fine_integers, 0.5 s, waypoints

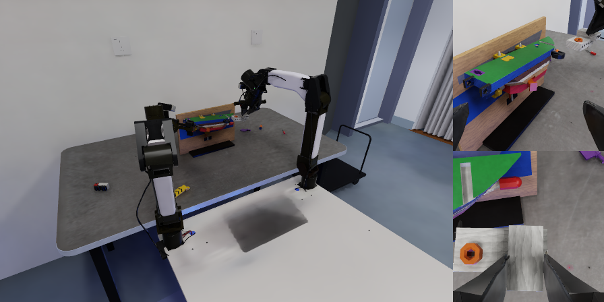R 387 -229 215, 52 0 -85, -13 -99 -8, 25. L 342 102 252, 56 -80 -23, -82 -57 0, 88. Camera -577 430 666, 75 -43 -49, -50 -87 0
38732,-22913,21483,-29759,2266,-8365,2547,34235,10236,25153,18547,-9694,14742,8772

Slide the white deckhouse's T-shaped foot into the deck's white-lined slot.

39876,-19411,23139,-29002,794,-8555,0,34249,10256,25136,18547,-9696,14732,8820
